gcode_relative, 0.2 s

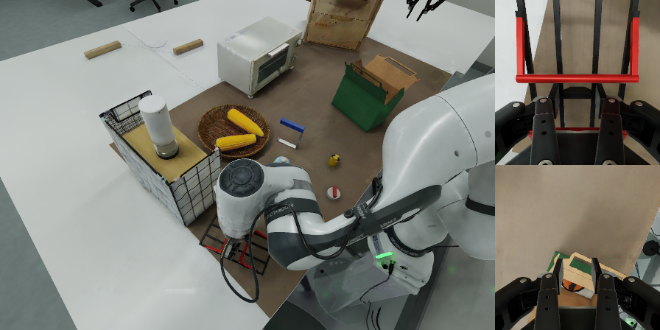R 432 -224 343, 0 0 -100, -98 -22 0, 34. L 368 801 61, 0 -1 -100, 32 -95 0, 39. Camera 241 956 716, 35 -45 -82, -73 -68 6

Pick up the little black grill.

T1 G91 G1 X0.0 Y0.0 Z0.0 A0.0 B0.0 C0.0 S33.7
T2 G91 G1 X1.4 Y-15.7 Z11.3 A-2.1 B-0.4 C-0.2 S0.4
